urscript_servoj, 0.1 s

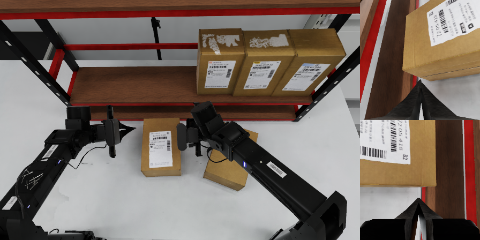R joints 37 98 83 -33 -1 -62, 377 -18 113, 47 43 -77, 85 3 53, 0. L joints 2 89 61 -26 45 88, 372 180 112, 39 -70 -59, -84 -2 -54, 0. Camera 66 -15 795, 45 3 -89, 1 -100 -3
servoj([0.6517, 1.7180, 1.4458, -0.5805, -0.0249, -1.0880]) # right
rq_move(255) # right
servoj([0.0264, 1.5602, 1.0613, -0.4618, 0.7778, 1.5365]) # left
rq_move(255) # left

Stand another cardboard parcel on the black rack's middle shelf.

servoj([0.6671, 1.7156, 1.3001, -0.3922, 0.0108, -1.1012]) # right
servoj([-0.0063, 1.5668, 0.9170, -0.2237, 0.7463, 1.4973]) # left
